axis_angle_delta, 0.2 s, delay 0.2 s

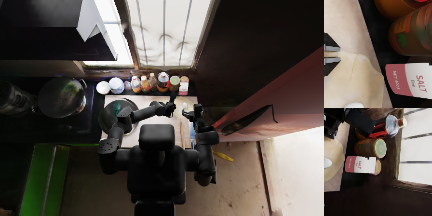R 359 -227 260, 80 12 -58, 14 -99 0, 107. L 456 -106 31, 49 -17 -86, -33 -94 0, 10. Camera -3 -21 1403, 30 0 -95, 1 -100 0

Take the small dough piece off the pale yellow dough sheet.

left position: -0.5 5.0 0.3; rotation: -0.06 0.02 1.00 5.4; gripper: 0.8
